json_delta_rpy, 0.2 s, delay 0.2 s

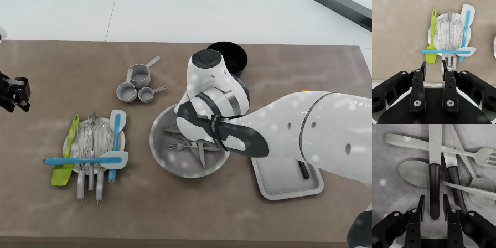R 516 -42 31, -2 -1 -100, -10 99 -1, 32. L 417 395 311, 0 0 -100, 7 -100 0, 33. Camera 143 -4 790, 45 1 -89, 3 -100 0

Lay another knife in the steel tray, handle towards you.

{"right": {"position": {"x": -0.1, "y": -0.6, "z": 0.5}, "rotation": {"roll": 0.0, "pitch": 0.1, "yaw": 0.0}, "grip": 0.33}, "left": {"grip": 0.38}}
